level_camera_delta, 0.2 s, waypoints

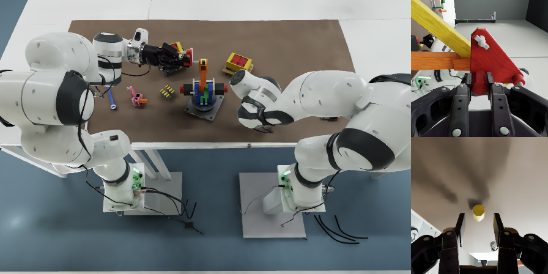R 293 949 530, 56 83 -5, 11 -2 99, 39. L -85 686 633, 97 1 -24, 1 -100 -1, 23. Camera 982, -2 91 42, 100 2 0

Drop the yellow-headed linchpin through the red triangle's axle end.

R501511501498501501501 L500500500500500500478
